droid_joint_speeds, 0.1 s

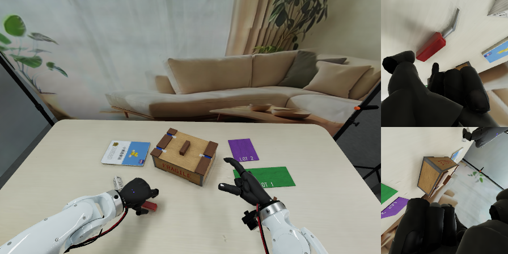R joints -118 -65 83 -112 -22 -11 -4, 377 -118 161, 27 96 -5, -94 27 20, 96, tips -53 -90 204, -48 -212 195, -20 -127 109, -5 -129 101, 11 -125 92. L joints 93 -36 -54 -106 67 -9 -4, 353 159 39, -9 -33 -94, 96 -27 1, 44, tips -33 109 193, -32 161 189, -33 122 110, -15 126 104, -3 128 97. Camera 82 -11 704, 72 1 -70, 0 -100 -1

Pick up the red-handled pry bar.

[0.00, 0.00, 0.00, 0.00, 0.00, 0.00, 0.00, 0.00, 0.000, 0.000, 0.000, 0.000, 0.000, 0.000, 0.000, 0.000, 0.000, 0.000, 0.000, 0.000, 0.000, 0.000, 0.000, -0.01, -0.11, 0.08, 0.10, 0.11, 0.02, 0.05, 0.55, 0.000, 0.000, 0.000, 0.000, 0.000, 0.000, 0.000, 0.000, 0.000, 0.000, 0.000, 0.000, 0.000, 0.000, 0.000]
